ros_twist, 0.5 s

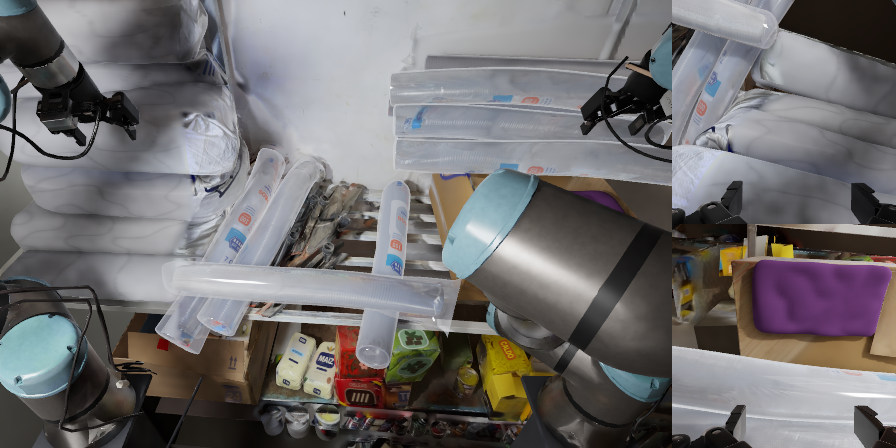R 367 -526 404, 42 1 -91, -1 100 1, 88. L 345 434 402, 43 4 -90, -18 98 -4, 88. Camera -344 -12 771, 76 1 -65, 1 -100 -1

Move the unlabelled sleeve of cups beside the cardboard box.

right_twist: {linear: {x: -0.031, y: -0.021, z: -0.030}, angular: {x: 0.00, y: 0.22, z: -0.02}}
right_gripper: {position: 0.071}
left_twist: {linear: {x: -0.097, y: -0.263, z: -0.060}, angular: {x: -0.14, y: 0.10, z: 0.64}}
left_gripper: {position: 0.088}
